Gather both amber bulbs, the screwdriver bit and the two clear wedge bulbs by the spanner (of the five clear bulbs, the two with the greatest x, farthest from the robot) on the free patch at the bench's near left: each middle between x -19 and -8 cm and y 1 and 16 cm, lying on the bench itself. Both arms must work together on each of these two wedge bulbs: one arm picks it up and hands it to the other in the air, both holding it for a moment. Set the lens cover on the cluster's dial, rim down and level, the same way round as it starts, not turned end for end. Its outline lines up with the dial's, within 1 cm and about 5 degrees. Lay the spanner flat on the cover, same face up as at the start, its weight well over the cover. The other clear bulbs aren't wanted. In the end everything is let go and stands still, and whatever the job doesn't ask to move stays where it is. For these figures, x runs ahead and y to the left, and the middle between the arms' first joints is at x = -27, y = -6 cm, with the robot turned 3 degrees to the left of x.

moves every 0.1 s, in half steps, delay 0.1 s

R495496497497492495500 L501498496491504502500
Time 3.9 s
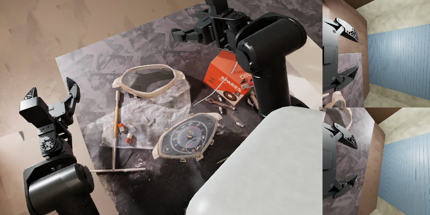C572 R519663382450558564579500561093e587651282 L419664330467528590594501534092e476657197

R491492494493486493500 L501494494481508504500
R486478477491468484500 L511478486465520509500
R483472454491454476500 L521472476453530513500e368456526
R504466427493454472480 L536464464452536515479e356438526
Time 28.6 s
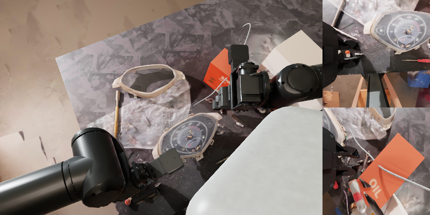C572 R554690314503599513600498498022e637606305 L499694252526597497544486411019e421598227

R500516500
R500514500
R502514500500498500500e496492507
R500516502e496490507
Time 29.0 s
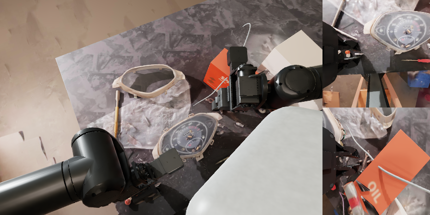C572 R554693314502599513600498499022e636607305 L499694252526597497544486411019e421598227

R504514503
R502510502
R500510500
R500510500
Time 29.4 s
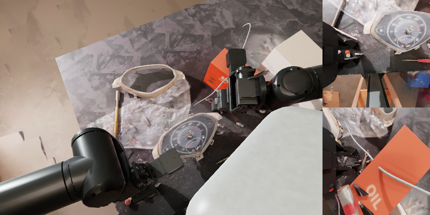C572 R554695315502599513600498499022e636606305 L499694252526597497544486411019e421598227

R500500500
R500500500
hold
hold
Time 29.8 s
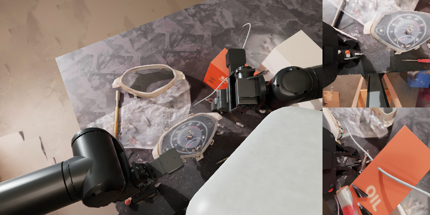C572 R554695315502599513600498499022e636606305 L499694252526597497544486411019e421598227

R500500502500500500478
R500500500500500500478
R502502500500500500485
R500500500502500500491
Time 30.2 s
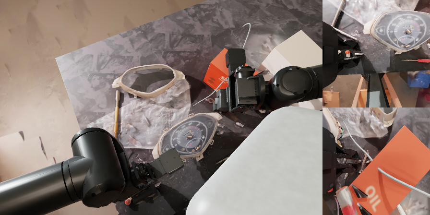C572 R554695315502599513600498499009e636606306 L499694252526597497544486411019e421598227

R500500500500500500491
R502502498500500500491
hold
hold
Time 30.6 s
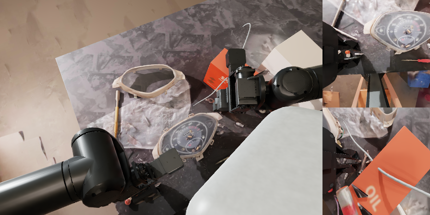C572 R554695315502599514600498499009e636606305 L499694252526597497544486411019e421598227

hold
hold
R503492496 L504488503503502496500
R506482493499500504491 L505476503506502493500
R503468495500498508491 L512452513513504486500
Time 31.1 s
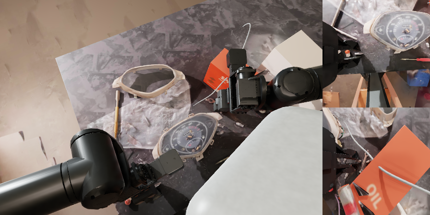C572 R555694314501599513600499499009e637605305 L500693251527596498543486411019e420597225

R502460498502498509491 L518434520520506480500
R495448497502498513491 L521418537526506475508
R489436494500496518491 L523412547529506469508
R469420494501490527491 L524418564529506467512
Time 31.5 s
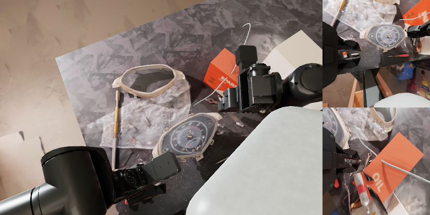C572 R555685312492599512600508501009e643598302 L506676259546588512536494407025e415592211

R451410492498484530491 L523430570525504468508
R426416481497480536491 L522444582523504468508
R408426471498478542491 L520454592523506466505
R404448450499478545491 L516470583518504469500e504530501
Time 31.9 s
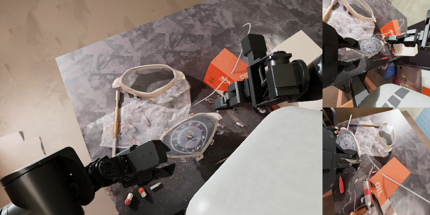C572 R540669306464593506593535514009e648591298 L512663275568570524530504405035e414592201

R406464440501482545491 L512482572514504472500e505534513
R427484438499486536491 L511488555511506478500
R444494444500488529491 L506494542507504485500
R463498462500492520491 L506496530504502489500
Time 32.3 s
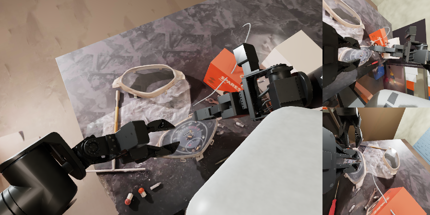C572 R525663297441581503579557523009e648592298 L514660286578557527528507404036e414596203

R475500471498496512491 L505496524504502491500
R488502489 L502498513
R496500491 L499500506
hold
